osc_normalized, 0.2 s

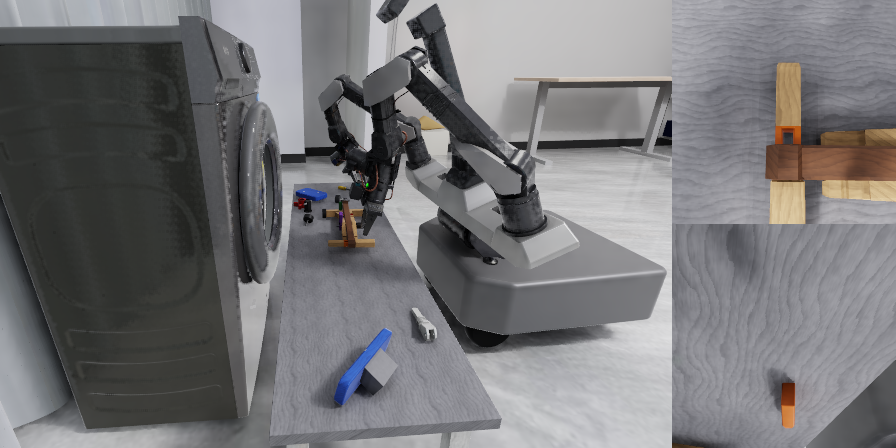R 166 -360 368, -16 68 -72, -97 -26 -3, 26. L 249 92 373, 25 -8 -96, -8 -99 7, 37. Camera 451 1023 770, -12 -92 -37, -99 13 -1

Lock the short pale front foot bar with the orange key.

[-0.005, 0.000, -0.006, -0.006, 0.014, -0.007, 0.42, 0.000, 0.000, 0.000, 0.000, 0.000, 0.000, 0.14]
